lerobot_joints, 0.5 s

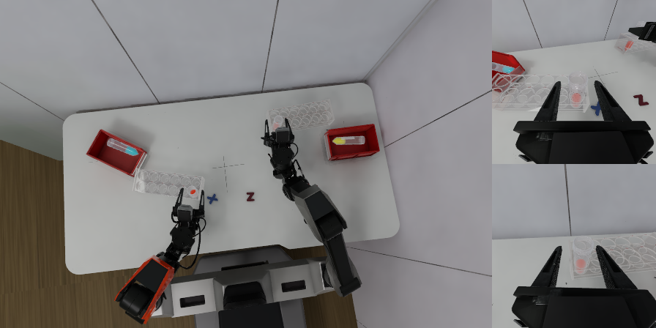R joints 21 135 -65 -55 -25 7, 549 -178 98, 98 -4 -20, -4 -100 0, 59. L joints -40 110 -19 -76 26 -8, 344 130 99, 95 -21 -21, -22 -98 0, 59. Camera 223 -9 1245, 17 -4 -98, -12 -99 2
{"right_j1.pos": 21.4, "right_j2.pos": 135.3, "right_j3.pos": -65.4, "right_j4.pos": -54.6, "right_j5.pos": -24.7, "right_j6.pos": 7.1, "right_grip.pos": 58, "left_j1.pos": -40.5, "left_j2.pos": 110.3, "left_j3.pos": -18.6, "left_j4.pos": -76.2, "left_j5.pos": 25.9, "left_j6.pos": -7.9, "left_grip.pos": 58}

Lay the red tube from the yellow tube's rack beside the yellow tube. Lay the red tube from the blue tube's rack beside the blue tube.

{"right_j1.pos": 21.2, "right_j2.pos": 135.3, "right_j3.pos": -65.6, "right_j4.pos": -54.4, "right_j5.pos": -25.1, "right_j6.pos": 7.3, "right_grip.pos": 58, "left_j1.pos": -40.3, "left_j2.pos": 110.5, "left_j3.pos": -18.9, "left_j4.pos": -76.2, "left_j5.pos": 25.8, "left_j6.pos": -7.9, "left_grip.pos": 58}
